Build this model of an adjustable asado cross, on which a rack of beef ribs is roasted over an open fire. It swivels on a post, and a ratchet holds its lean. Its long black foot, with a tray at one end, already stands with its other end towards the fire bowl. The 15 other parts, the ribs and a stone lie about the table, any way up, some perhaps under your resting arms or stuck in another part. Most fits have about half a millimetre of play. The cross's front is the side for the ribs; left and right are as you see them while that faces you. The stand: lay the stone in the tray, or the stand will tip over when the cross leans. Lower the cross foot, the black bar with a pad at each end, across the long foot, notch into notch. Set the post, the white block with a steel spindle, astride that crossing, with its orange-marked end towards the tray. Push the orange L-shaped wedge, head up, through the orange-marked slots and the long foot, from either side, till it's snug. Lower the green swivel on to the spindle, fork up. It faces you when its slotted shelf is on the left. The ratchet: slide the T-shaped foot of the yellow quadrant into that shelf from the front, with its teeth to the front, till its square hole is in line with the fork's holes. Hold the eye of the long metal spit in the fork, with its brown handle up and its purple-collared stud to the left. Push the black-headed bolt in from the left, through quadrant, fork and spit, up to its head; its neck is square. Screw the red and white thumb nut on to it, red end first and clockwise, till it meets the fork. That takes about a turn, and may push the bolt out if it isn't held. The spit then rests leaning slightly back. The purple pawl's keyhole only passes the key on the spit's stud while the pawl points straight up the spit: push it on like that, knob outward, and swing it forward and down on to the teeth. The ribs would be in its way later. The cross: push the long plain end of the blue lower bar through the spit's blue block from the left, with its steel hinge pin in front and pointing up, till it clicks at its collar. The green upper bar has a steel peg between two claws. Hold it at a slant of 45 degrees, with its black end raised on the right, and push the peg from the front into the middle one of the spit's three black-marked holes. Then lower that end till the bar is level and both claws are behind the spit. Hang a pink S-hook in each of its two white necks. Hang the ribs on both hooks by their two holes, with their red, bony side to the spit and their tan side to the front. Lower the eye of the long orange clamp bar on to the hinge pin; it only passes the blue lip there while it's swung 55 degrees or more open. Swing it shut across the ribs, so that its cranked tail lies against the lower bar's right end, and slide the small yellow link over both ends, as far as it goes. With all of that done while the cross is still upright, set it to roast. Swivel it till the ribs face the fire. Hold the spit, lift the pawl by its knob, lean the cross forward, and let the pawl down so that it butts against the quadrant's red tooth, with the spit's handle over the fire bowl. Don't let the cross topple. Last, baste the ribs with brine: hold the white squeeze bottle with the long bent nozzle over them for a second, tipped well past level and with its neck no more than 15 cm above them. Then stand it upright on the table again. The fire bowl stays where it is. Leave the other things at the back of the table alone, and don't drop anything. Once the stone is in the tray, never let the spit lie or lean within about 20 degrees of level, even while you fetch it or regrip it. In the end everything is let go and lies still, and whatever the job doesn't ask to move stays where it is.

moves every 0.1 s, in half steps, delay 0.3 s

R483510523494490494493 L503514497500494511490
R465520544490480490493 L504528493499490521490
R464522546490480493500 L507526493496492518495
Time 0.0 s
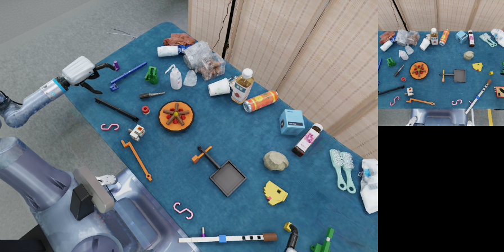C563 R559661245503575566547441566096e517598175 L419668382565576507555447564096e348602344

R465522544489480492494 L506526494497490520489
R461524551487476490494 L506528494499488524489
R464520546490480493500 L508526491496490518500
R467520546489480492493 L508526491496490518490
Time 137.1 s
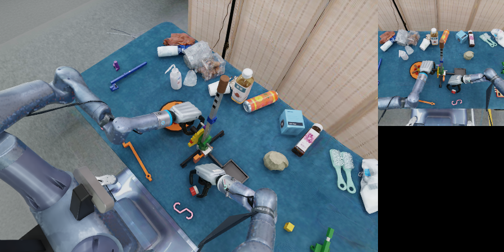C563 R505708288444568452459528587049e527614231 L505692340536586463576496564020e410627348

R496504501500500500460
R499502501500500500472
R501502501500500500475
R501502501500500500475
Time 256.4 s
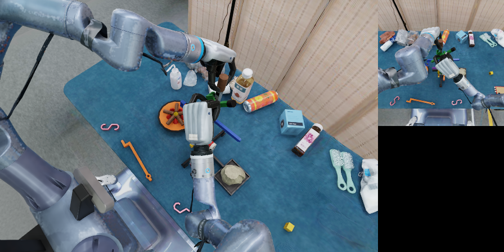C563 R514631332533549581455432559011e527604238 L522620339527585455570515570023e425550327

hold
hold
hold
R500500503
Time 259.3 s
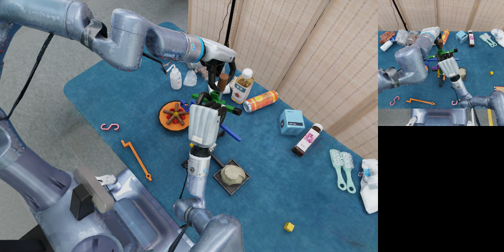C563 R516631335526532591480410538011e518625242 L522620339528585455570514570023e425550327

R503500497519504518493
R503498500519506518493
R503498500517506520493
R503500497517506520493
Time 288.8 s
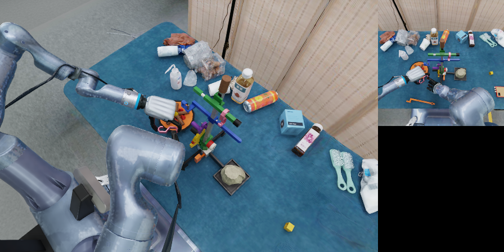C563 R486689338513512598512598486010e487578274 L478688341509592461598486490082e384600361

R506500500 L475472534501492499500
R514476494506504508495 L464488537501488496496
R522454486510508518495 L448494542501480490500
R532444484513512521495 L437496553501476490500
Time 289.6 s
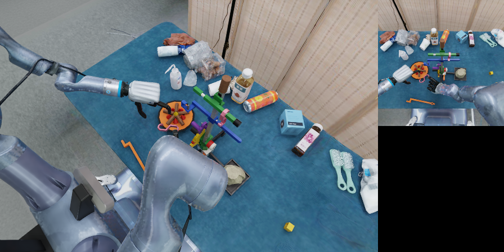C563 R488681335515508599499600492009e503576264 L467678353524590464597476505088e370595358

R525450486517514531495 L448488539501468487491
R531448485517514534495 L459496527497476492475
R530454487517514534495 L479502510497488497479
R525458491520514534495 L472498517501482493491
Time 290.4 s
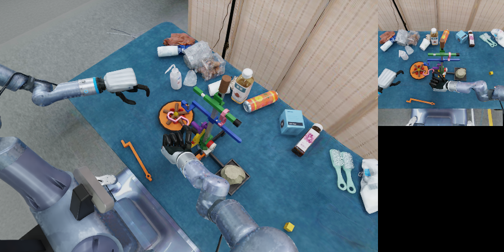C563 R497661331531495595459589518009e527583234 L452672366549585479585459533052e353601348

R514476497517514534495 L435506543501466484500
R510484498510510521495 L456508527501478490500
R507484498512510522495 L482508507500492497500
R506480500516512530495 L496506499
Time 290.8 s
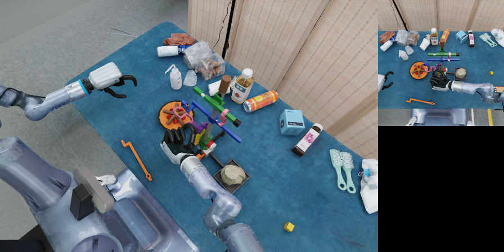C563 R499655330541490591442574534009e531594223 L441671375563577494568448552052e345609340

R507478498519514535495 L496508499
R506478500519514535495 L497508497
R504478501519514535495 L497508497
R503478500519516535495 L497506497
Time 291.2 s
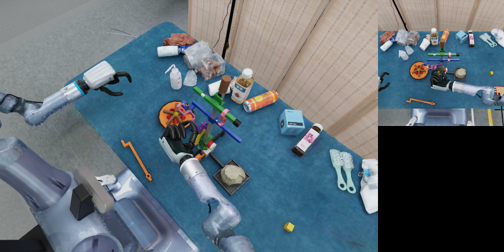C563 R501651330549490587433559545009e531604217 L437671377566575499563446556052e344612337

R503478500519516535495 L497504497
R500480500517514537495 L499504499
R499478501519514535495
R501482501516514532495e460568484
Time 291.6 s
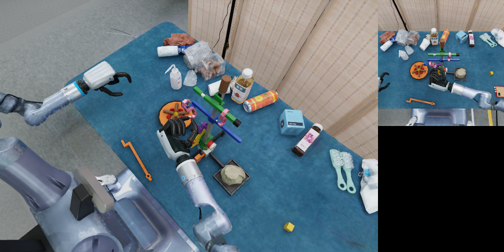C563 R501647331560491580427535558009e527617211 L437671377566575499563446556052e344612337

R501488501512510522495
R506494503507506513495
R510496507506506511495
R513494510506506511495
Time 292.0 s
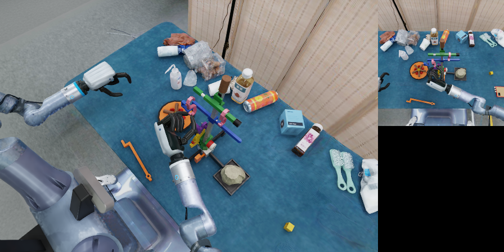C563 R501643331568497574427511568009e521630208 L437672377565576499563446556052e344612337

R511496511506506511495
R507498507503504508495
R503498503
hold
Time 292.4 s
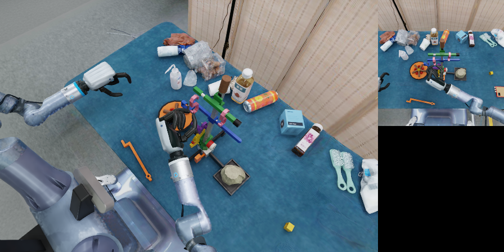C563 R502641332571499571429503571009e518634209 L437672377565576499563446556052e344612337

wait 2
R510502510500498500495
R519504518497496500495
R520502520
R517500517
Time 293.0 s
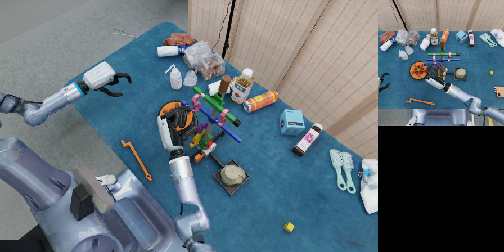C563 R503641333571500570430500571009e518635210 L437672377565576499563446556052e344612337

R514500514
R511500511
R507504507
R506512503
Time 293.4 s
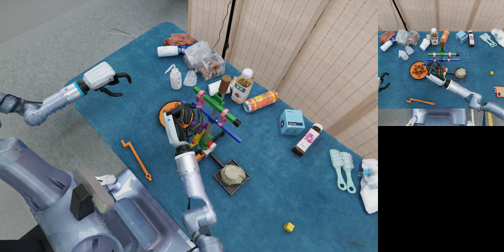C563 R507642337570501571429501570009e520632214 L437672377565576499563446556052e344612337

R501516501
R500512503
R499506501
hold
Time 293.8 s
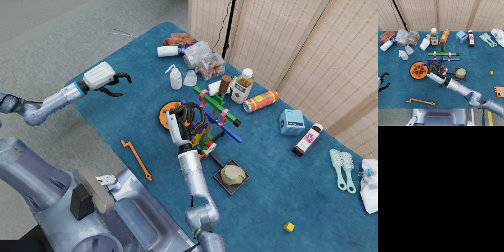C563 R508643338570501571429501570009e520632216 L437672377565576499563446556052e344612337

hold
hold
hold
R499504501
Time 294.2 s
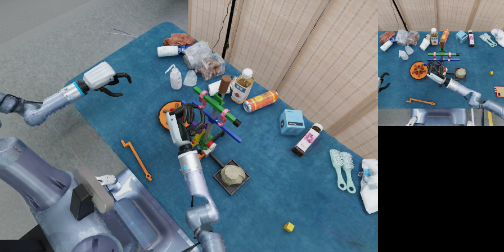C563 R508645338570501571429501570009e520632216 L437672377565576499563446556052e344612337

R499506501501502499495
R499508501
R500508500
R501506499
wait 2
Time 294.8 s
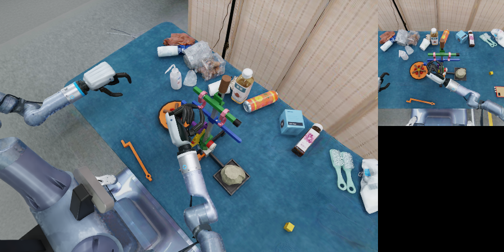C563 R508646338571500571429501571009e519633217 L437672377565576499563446556052e344612337

hold
R501500499500500500514
R501500499500500500513
R503500500500500500509
hold
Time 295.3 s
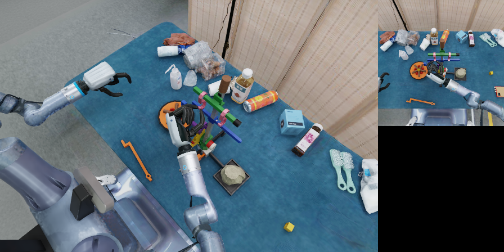C563 R508646338571500571429501571010e519633217 L437672377565576499563446556052e344612337

hold
hold
R496500493500500500522
R493502485500500500522
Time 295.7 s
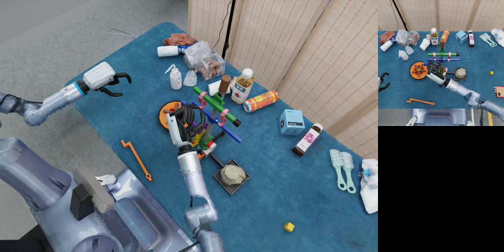C563 R508646338571500571429501571012e519633217 L437672377565576499563446556052e344612337

R483508461500502506515
R474512441500504508507
R481510459499504507505
R511516463499508516508
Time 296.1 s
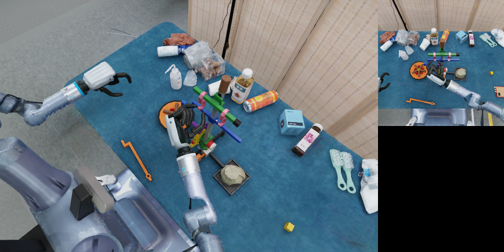C563 R507646336571500571429500571030e518634214 L437672377565576499563446556052e344612337

R531522452500514523508
R532524450500514523506
R531522452500514525508
R533522446502514527508
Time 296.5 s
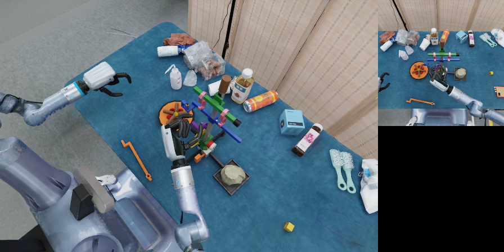C563 R506649327574506567433495574035e515637205 L437672377565576499563446556052e344612337

R532522450502512524506
R533522449500514523508
R536524443500516525508
R532522450500514523506
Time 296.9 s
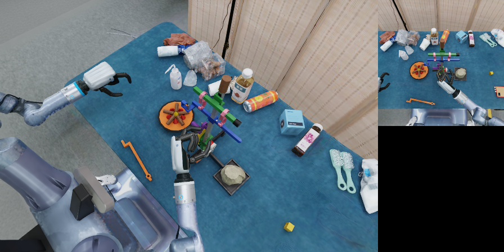C563 R512653316577519560442483580040e510639197 L437672377565576499563446556052e344612337

R533522449500514523509
R535522444500514525508
R532522450500514523506
R532522450500514523509
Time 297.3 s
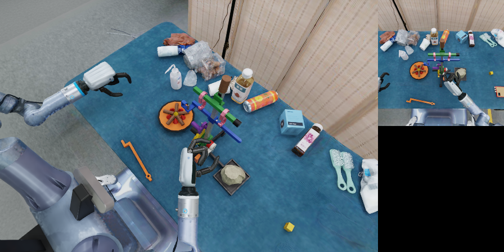C563 R519658306579532553453475585045e507638189 L437672377565576499563446556052e344612337

R535524444500514525508
R533522449500514523506
R533520449500514523509
R535522444500514525508
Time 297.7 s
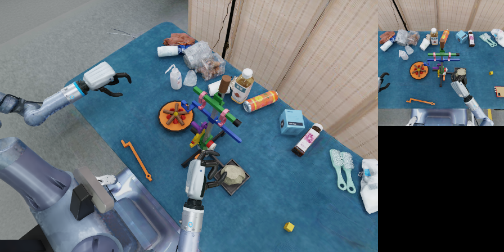C563 R525663296576545546466467588052e503637183 L437672377565576499563446556052e344612337

R533522449500514520506
R533522449500514523508
R535524444500514525508
R533520449499514521506
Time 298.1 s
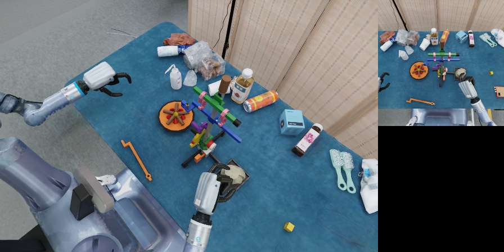C563 R532667286572557539481462591057e501633177 L437672377565576499563446556052e344612337

R533522449499514521509
R535524444500516525508
R533522449502514521506
R533520449502514521509
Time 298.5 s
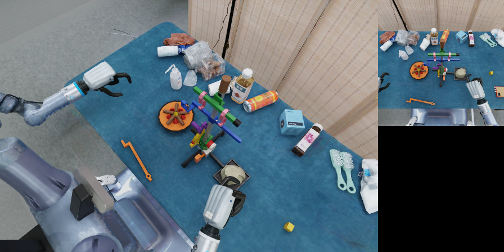C563 R538672276565569533495460592063e499630172 L437672377565576499563446556051e344612337

R536524443499514524508
R533520449499514521506
R533520449499514521509
R535524444500514525508e511464489
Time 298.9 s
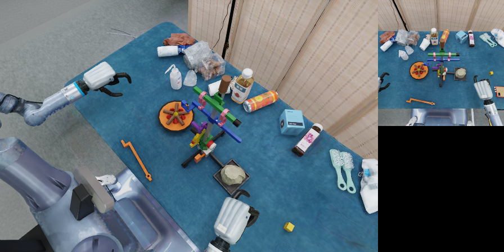C563 R544676265555579528511460591069e499625168 L437672377565576499563446556051e344612337

R535522447499512521506
R533522449499512521509
R533524446499514524509
R533522449497514520506
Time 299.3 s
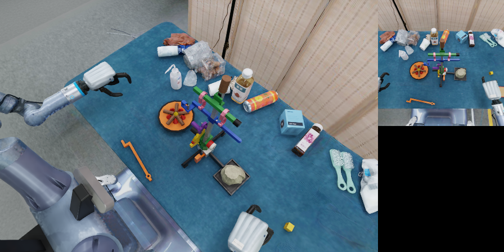C563 R551681255543587524526463589075e499619165 L437672377565576499563446556051e344612337

R535522447499514521508
R536524443499514524508
R535522447497512520506
R532520450499512521509
